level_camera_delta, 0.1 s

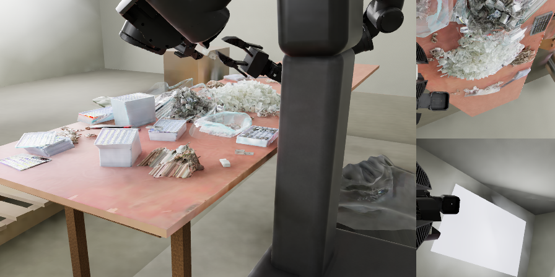R 43 114 1207, -83 -42 -36, -46 88 3, 33. L -19 116 1169, 31 35 88, 53 -84 14, 17. Camera 391, 0 31 95, 100 0 0

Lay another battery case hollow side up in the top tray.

R499499498500501501501 L500471510515506495494
